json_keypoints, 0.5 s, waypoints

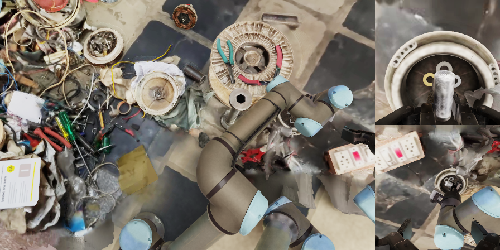R 372 -361 412, 47 1 -88, 0 100 1, 87. L 522 -280 52, 9 18 -98, -91 43 0, 27. Camera 155 101 1280, 23 5 -97, 7 -100 -4
{"right": {"points": [315.9, -362.4, 517.9, 371.7, -414.6, 411.1, 372.2, -307.7, 412.5]}, "left": {"points": [511.4, -302.3, 170.0, 500.4, -270.3, 52.4, 543.1, -290.4, 52.5]}}

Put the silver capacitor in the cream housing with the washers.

{"right": {"points": [315.9, -362.4, 517.9, 371.7, -414.9, 411.1, 372.2, -307.4, 412.6]}, "left": {"points": [511.3, -303.4, 157.7, 494.1, -267.4, 40.4, 550.2, -293.8, 40.4]}}
